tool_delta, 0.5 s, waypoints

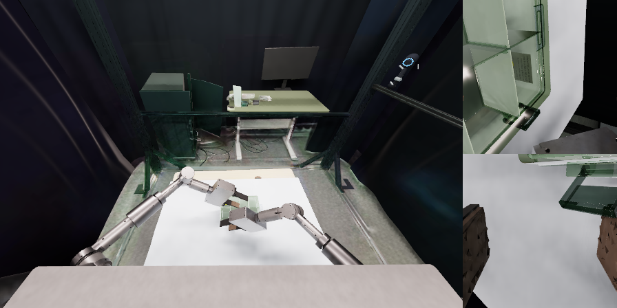R -23 714 322, -76 64 11, 65 76 3, 49. L 45 683 424, 87 48 -6, 48 -87 -5, 71. Base. Camera 773, 0 66 75, 100 0 0

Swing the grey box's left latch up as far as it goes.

R516491497500500499501 L499497500502499500501 B500500500
